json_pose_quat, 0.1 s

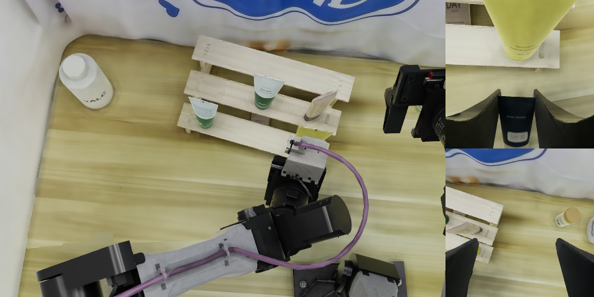R 277 -275 298, 83 0 -56, 1 -100 1, 87. L 199 -128 65, 75 -27 -61, -29 -96 7, 36. Camera 80 6 905, 20 -1 -98, -3 -100 0
{"right": {"position": [0.277, -0.275, 0.298], "rotation": [0.002, 0.882, 0.006, 0.470], "gripper": 0.087}, "left": {"position": [0.199, -0.128, 0.065], "rotation": [0.096, 0.889, -0.115, 0.433], "gripper": 0.036}}

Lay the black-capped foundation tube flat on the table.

{"left": {"position": [0.204, -0.111, 0.037], "rotation": [0.061, 0.880, -0.137, 0.451], "gripper": 0.030}}
